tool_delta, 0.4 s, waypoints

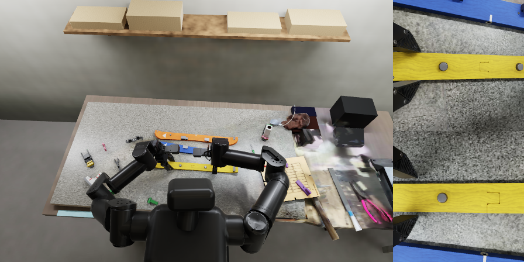R 106 1325 568, 0 100 -1, 7 1 100, 57. L -149 1326 587, 34 94 -2, -7 1 -100, 44. Camera 1344, 0 85 53, 100 0 0

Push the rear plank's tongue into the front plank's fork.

R499501462500500500501 L500500500500500500456
